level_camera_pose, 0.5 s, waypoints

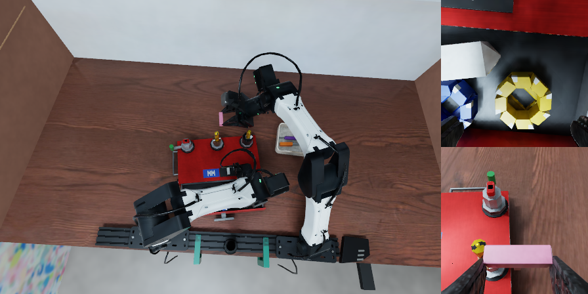R 27 733 410, -80 60 -2, -4 -2 100, 45. L 92 843 173, -3 98 21, 98 -1 19, 70. Camera 931, 1 92 38, 100 -1 0
R507683353420560498496498600045 L523711293497598521598499519070

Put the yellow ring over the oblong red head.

R507683353420560498496498600000 L525713293497599516598500519072
